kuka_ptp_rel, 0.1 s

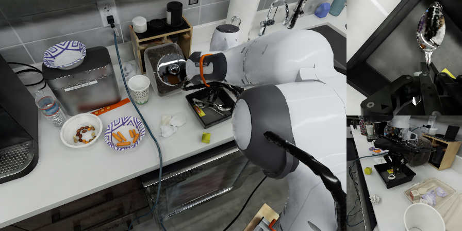R joints -44 25 4 -106 -2 132 -66, 489 -412 42, -1 0 -100, -44 90 1, 7. Camera 165 112 759, 43 -41 -80, -68 -73 0

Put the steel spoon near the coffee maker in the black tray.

PTP_REL {A1 -0.04, A2 -0.07, A3 0.03, A4 -0.09, A5 0.03, A6 0.10, A7 -0.10}
GRIP(0.1)
